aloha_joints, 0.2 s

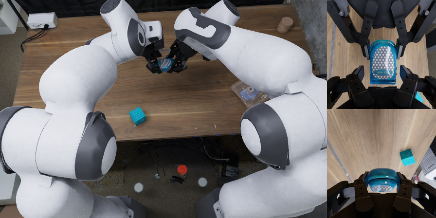R joints 1 5 12 -126 45 129 28, 526 -28 238, -1 57 -82, -100 0 1, 49. L joints -30 5 13 -123 -31 130 47, 529 13 247, -1 -39 -92, -100 1 0, 67. Camera -40 21 1085, 40 -1 -91, -7 -100 -2
[-0.522, 0.087, 0.223, -2.138, -0.534, 2.272, 0.825, 0.79, 0.013, 0.084, 0.209, -2.197, 0.778, 2.258, 0.495, 0.57]

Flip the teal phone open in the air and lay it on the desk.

[-0.521, 0.078, 0.222, -2.144, -0.533, 2.270, 0.824, 0.79, 0.013, 0.084, 0.209, -2.197, 0.778, 2.258, 0.495, 0.10]
